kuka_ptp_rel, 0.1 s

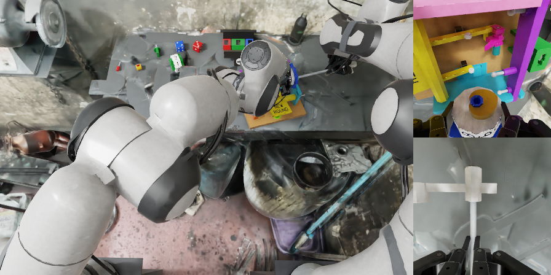R joints -11 38 0 -96 4 140 59, 698 -430 84, 11 2 -99, -95 -28 -11, 8. L joints -42 50 0 -85 -19 171 -126, 641 -262 111, 40 -43 -81, 91 27 31, 63. Camera 72 -2 922, 39 0 -92, 2 -100 1

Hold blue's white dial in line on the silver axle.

R: GRIP(0.0)
L: PTP_REL {A1 0.11, A2 0.25, A3 -0.11, A4 0.08, A5 -0.03, A6 0.17, A7 0.11}
L: GRIP(22.3)
